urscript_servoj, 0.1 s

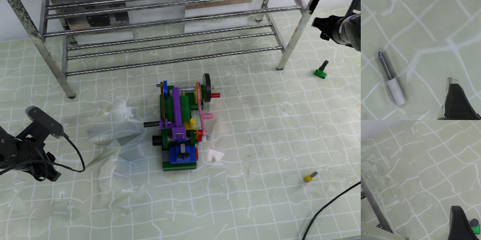R joints -4 117 -102 -29 39 45, 555 -401 175, 60 -36 -71, -52 -85 -1, 32. L joints 9 95 -60 -6 42 53, 355 335 79, 27 0 -96, -66 -73 -19, 30. Camera 92 59 676, 47 -7 -88, -14 -99 0
servoj([-0.0734, 2.0441, -1.7876, -0.5075, 0.6892, 0.7822]) # right
rq_move(174) # right
servoj([0.1562, 1.6507, -1.0386, -0.1129, 0.7373, 0.9259]) # left
rq_move(179) # left

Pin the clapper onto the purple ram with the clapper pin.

servoj([-0.1140, 2.2230, -1.9563, -0.3786, 0.9206, 0.8096]) # right
rq_move(177) # right
servoj([0.4725, 1.6881, -1.0340, -0.5158, 0.7562, 1.2418]) # left
rq_move(177) # left
